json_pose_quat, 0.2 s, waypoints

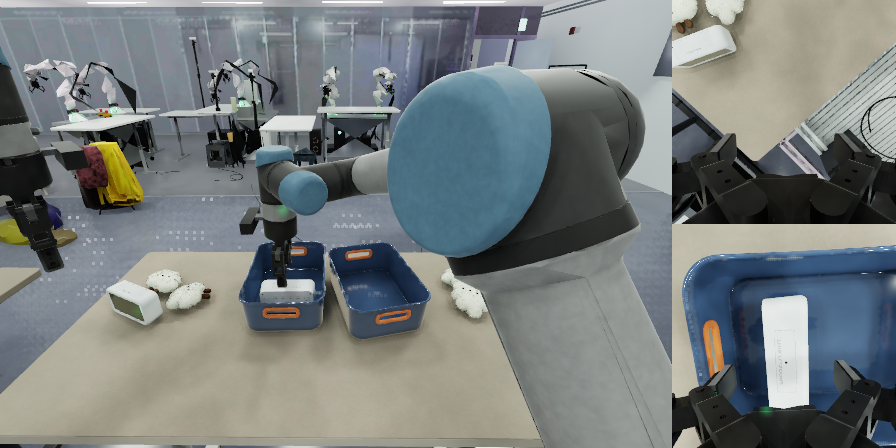R 551 88 116, -1 0 -100, 100 1 -1, 85. L 332 405 305, -1 2 -100, -69 -73 -1, 85. Camera -78 -36 558, 90 0 -44, 0 -100 0
{"right": {"position": [0.551, 0.088, 0.116], "rotation": [0.001, -0.702, -0.712, 0.004], "gripper": 0.085}, "left": {"position": [0.332, 0.405, 0.305], "rotation": [0.008, -0.929, 0.370, 0.007], "gripper": 0.085}}

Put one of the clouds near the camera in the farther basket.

{"right": {"position": [0.552, 0.089, 0.125], "rotation": [0.000, -0.698, -0.716, 0.001]}}
